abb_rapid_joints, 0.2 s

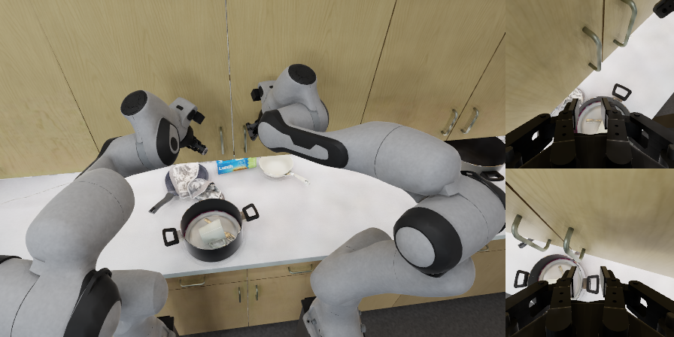R joints 30 -36 -8 -143 -2 136 -37, 439 -115 478, 42 24 -88, 29 -95 -12, 28. L joints -5 -40 -18 -148 -32 138 -2, 413 79 467, 43 -35 -83, -71 -70 -7, 28. Camera -373 10 1149, 70 -9 -71, -13 -99 0
T_ROB_R: MoveAbsJ [30.0,-35.7,-7.7,-142.8,-1.5,135.9,-36.8], vmax, fine, tool0;
T_ROB_R: g_MoveTo 28.2;
T_ROB_L: MoveAbsJ [-5.3,-40.4,-17.7,-147.6,-31.8,138.0,-2.4], vmax, fine, tool0;
T_ROB_L: g_MoveTo 28.2;

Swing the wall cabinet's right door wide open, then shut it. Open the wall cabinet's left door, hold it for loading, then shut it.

T_ROB_R: MoveAbsJ [35.3,-40.5,-12.2,-149.0,-2.4,146.1,-51.2], vmax, fine, tool0;
T_ROB_L: MoveAbsJ [-4.8,-37.0,-23.0,-145.5,-35.5,145.6,-11.5], vmax, fine, tool0;
